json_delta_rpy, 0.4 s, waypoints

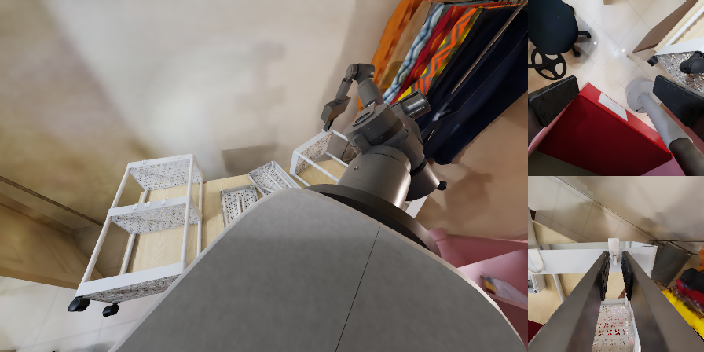R 274 -977 224, 10 -3 -99, -22 -98 1, 14. L 489 420 280, 5 -1 -100, 1 -100 1, 94. Base. Head -53 52. Camera 36 -49 843, 39 -51 -77, -80 -60 0

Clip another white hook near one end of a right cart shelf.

{"right": {"position": {"x": 0.6, "y": -2.1, "z": -1.0}, "rotation": {"roll": -0.8, "pitch": 3.5, "yaw": 40.5}, "grip": 0.64}, "left": {"position": {"x": 0.0, "y": -0.1, "z": 0.0}}}
